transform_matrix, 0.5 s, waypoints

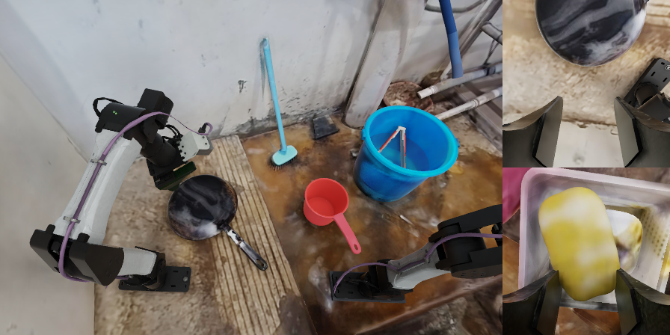R -68 -694 240, -38 -51 -77, -80 60 0, 53. L 206 251 254, 16 -28 -95, -91 -42 -4, 57. Camera -165 46 877, 55 0 -84, 3 -100 2
right matrix: -0.465 -0.798 -0.384 -0.068 -0.616 0.603 -0.507 -0.694 0.636 0.001 -0.772 0.240; gripper: 0.053
left matrix: 0.385 -0.908 0.165 0.206 -0.865 -0.417 -0.278 0.251 0.321 -0.036 -0.946 0.254; gripper: 0.057

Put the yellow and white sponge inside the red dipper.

right matrix: -0.467 -0.801 -0.374 -0.067 -0.649 0.598 -0.471 -0.688 0.601 0.023 -0.799 0.245; gripper: 0.012
left matrix: 0.386 -0.908 0.163 0.206 -0.865 -0.417 -0.277 0.251 0.320 -0.034 -0.947 0.253
